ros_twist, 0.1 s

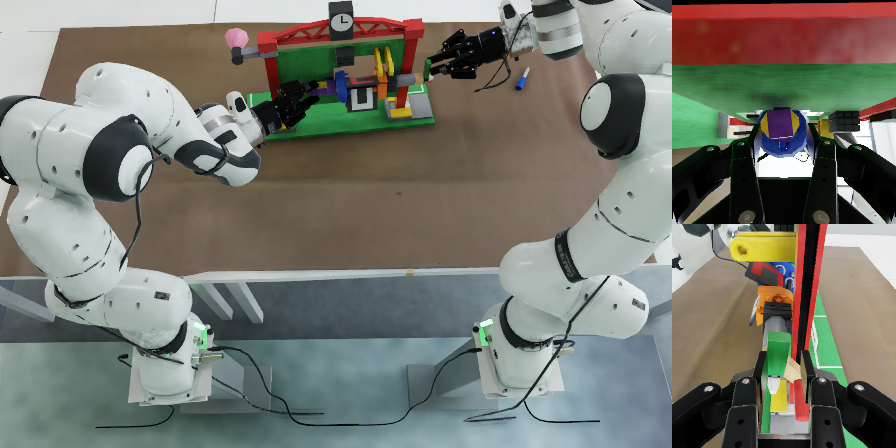R 581 -228 197, -9 93 -36, 100 10 0, 30. L 531 63 168, 57 -82 -2, 0 -2 100, 47. Camera -249 16 1089, 42 0 -91, -2 -100 -1

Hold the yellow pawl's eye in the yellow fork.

right_twist: {linear: {x: 0.031, y: -0.146, z: 0.027}, angular: {x: -0.32, y: -0.35, z: -0.02}}
right_gripper: {position: 0.030}
left_twist: {linear: {x: -0.123, y: 0.139, z: -0.026}, angular: {x: 0.52, y: 0.37, z: -0.04}}
left_gripper: {position: 0.048}
